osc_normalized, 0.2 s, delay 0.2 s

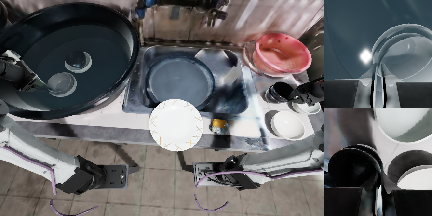R 271 -539 282, 25 -32 -91, -94 -31 -15, 5. L 342 471 276, 28 -6 -96, 63 -74 23, 7. Camera 42 4 752, 39 -2 -92, -2 -100 2

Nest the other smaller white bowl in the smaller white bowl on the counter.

[0.000, 0.005, -0.003, -0.002, 0.006, 0.002, 0.40, -0.003, 0.000, 0.000, 0.000, 0.000, 0.000, 0.82]
